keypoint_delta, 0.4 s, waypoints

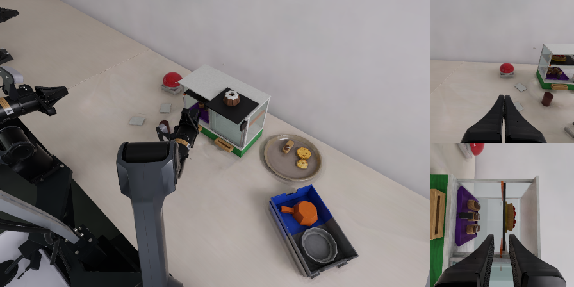R -70 564 577, 24 1 97, -1 -100 1, 19. L -459 456 566, 60 23 77, 79 1 -62, 0. Camera 698, 0 78 63, 100 0 0

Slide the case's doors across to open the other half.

R497497494500503500501494499 L500500500500499500500500500
